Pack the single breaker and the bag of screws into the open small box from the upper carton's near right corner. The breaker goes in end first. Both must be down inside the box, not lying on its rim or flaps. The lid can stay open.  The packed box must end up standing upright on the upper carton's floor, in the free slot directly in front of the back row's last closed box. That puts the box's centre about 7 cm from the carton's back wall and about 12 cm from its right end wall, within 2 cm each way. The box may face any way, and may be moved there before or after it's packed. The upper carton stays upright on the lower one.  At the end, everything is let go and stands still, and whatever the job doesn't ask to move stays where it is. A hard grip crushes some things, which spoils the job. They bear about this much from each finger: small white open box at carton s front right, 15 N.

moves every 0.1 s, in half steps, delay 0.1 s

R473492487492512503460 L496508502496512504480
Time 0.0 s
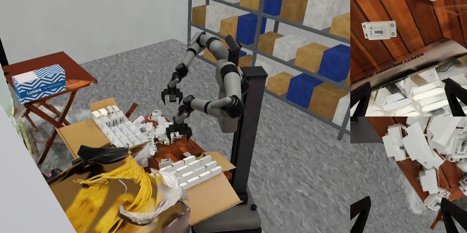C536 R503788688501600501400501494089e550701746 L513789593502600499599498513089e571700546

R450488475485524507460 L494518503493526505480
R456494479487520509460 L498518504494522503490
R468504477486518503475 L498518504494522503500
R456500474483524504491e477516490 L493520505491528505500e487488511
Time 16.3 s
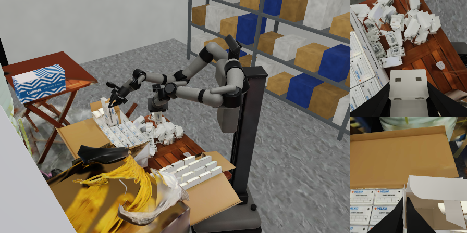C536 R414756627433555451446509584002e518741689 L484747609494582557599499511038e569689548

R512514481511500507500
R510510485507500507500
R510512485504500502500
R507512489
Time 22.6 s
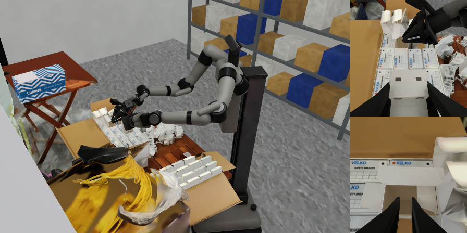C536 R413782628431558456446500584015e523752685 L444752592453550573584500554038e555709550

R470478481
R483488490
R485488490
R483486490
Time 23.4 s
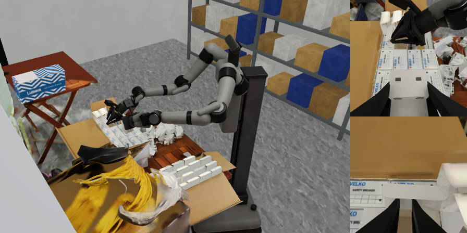C536 R407781624430556456446500584015e519744679 L444752593453550573584500554038e555709550

R487486493
R489486493
R493486493
R496486496
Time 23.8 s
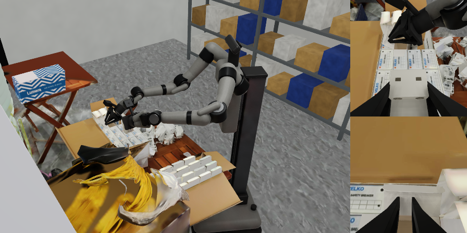C536 R406780623430556456446500584015e518741677 L444752593453550573584500554038e555709550

R496488500
R496490500
R496492500
R496488500
R498494498
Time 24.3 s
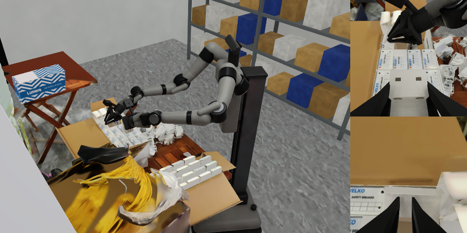C536 R406779623430556456446499584015e518741677 L444752593453550573584500554038e555709550

hold
hold
hold
hold
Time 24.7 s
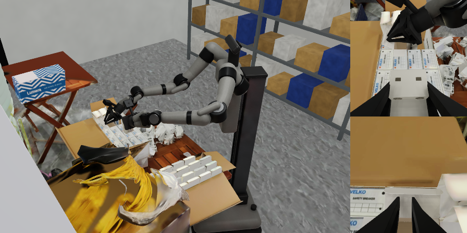C536 R405779623430556456446500584015e518742678 L444752593453550573584500554038e555710550

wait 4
R525490515502500496540
R550480527503500492540
R560478542505502492536
R538510538505504492517
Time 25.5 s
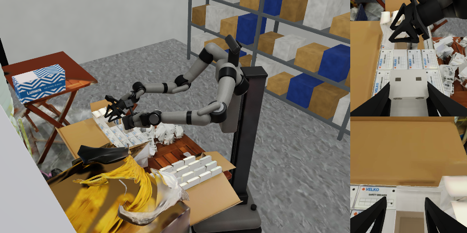C536 R412770625431557455445500584058e520746683 L444752593453550573584500554038e555710550

R543518536507502491507
R557500534505502490500
R562482538505502492500
R539498528505502494500
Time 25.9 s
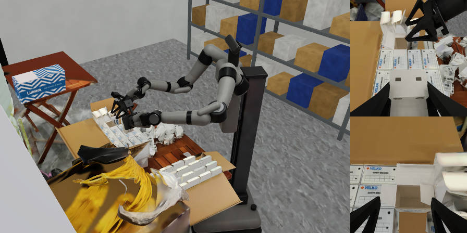C536 R422768631434561457446500584064e524752689 L444752593453550573584500554038e555710550

R544510526505500492500
R561506530507500491500
R563500528507500491500
R564510519509488491500 L491506511
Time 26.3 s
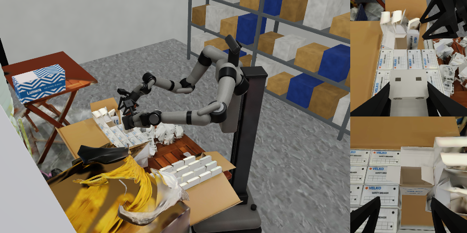C536 R432767635437565459445499584064e527756694 L444752593453550573584500554038e554710550

R573520515513478489500 L482510522
R559524514513480489500 L480512522
R558526508513480489500 L478514516
R568528501513476489500 L475514514
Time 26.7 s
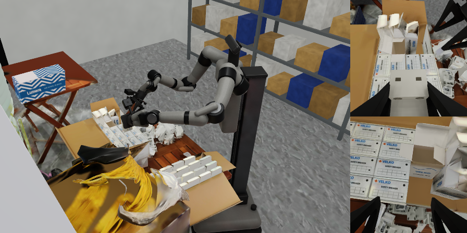C536 R443771637447573457435497576064e529756702 L441754598454549574585500553038e552712552

R559520498511478491500 L479510514
R554520503511480491500 L476506516
R566524503513476489500 L472508515
R560522500511478491500e497466546 L477506512
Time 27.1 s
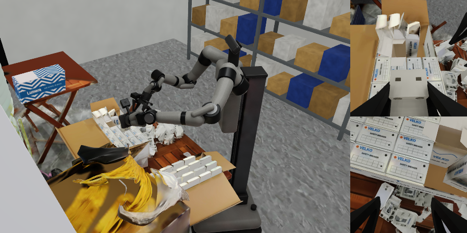C536 R455775636459579454423497564064e530753709 L437756602454550574585499553038e548714555

R556522506513480491500e495458548 L476504518
R558518508517478494500 L470506515
R550518507513482493500 L475506514
R556520502511478491500 L478506518
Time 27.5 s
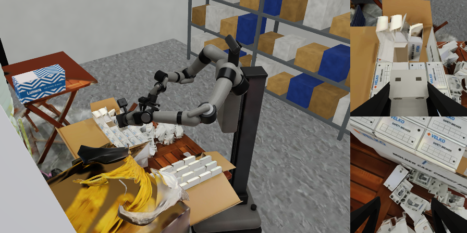C536 R467779635470585456414497551064e529746717 L433758607455549574585499553038e544717558

R564526502513474491500e495450532 L474506516
R556520502511478493500 L477506512
R548520503511482493500 L485500505
R557528498513480493500 L490496495
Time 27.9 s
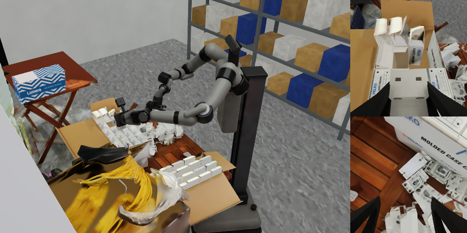C536 R477783635482589459407498537064e528739720 L431760610455549574585499552038e541718561

R559532496511480493500e493460507 L493496489
R551532497513486495500e492470501 L495498491
R544536500518490500500 L495498491
R548540499518490500500 L495498491
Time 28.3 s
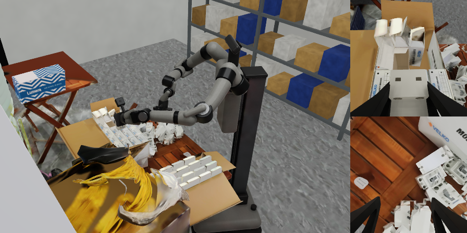C536 R489790634490593466403499526064e527735720 L430760610454550574585499553038e541718561

R555542489514486497500 L495498493
R551546491514488499500e492502477 L496500496
R555550491516488500500
R554546487516488498500
